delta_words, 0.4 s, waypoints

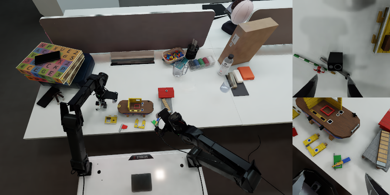R 81 859 339, -48 69 55, 76 1 65, 88. L -291 915 498, -9 100 1, -3 0 -100, 41. Camera 981, -1 87 50, 100 1 0

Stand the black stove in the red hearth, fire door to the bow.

R right 0 tipaway 0 L left 2 down 40 away 2 tipaway 0 close 1
